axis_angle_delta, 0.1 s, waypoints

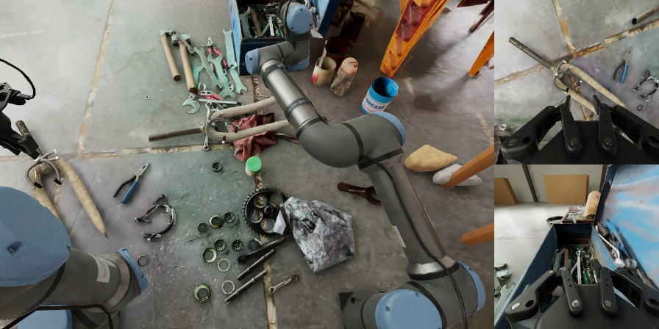R 1075 -188 207, 90 6 -42, 6 -100 0, 50. L 427 570 181, -1 0 -100, -26 -97 1, 48. Camera 12 -6 880, 47 -4 -88, -2 -100 4

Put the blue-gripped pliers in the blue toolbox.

right position: -0.3 0.1 2.4; rotation: 0.60 0.55 0.58 0.3; gripper: 5.0
left position: 0.0 0.1 0.0; rotation: 0.22 -0.30 0.93 0.2
